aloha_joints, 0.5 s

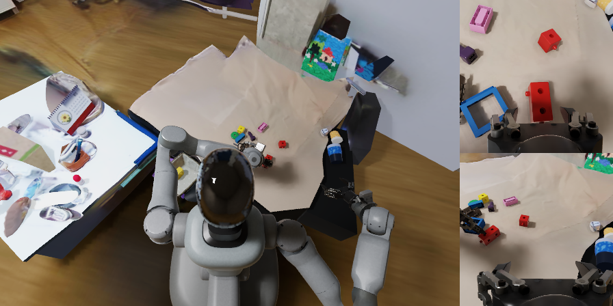R joints -132 51 111 121 51 -34 -50, 299 -472 205, 75 28 -60, 35 -94 1, 97. L joints 153 82 -104 -95 -139 11 -56, 464 -192 48, 40 -33 -85, -45 -89 13, 66. Camera -181 -7 1301, 48 1 -88, 6 -100 2
[2.673, 1.434, -1.817, -1.664, -2.424, 0.190, -0.981, 0.68, -2.312, 0.889, 1.932, 2.117, 0.887, -0.601, -0.875, 1.00]

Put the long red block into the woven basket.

[2.705, 1.481, -1.801, -1.593, -2.411, 0.183, -0.971, 0.66, -2.312, 0.889, 1.932, 2.117, 0.887, -0.601, -0.875, 1.00]
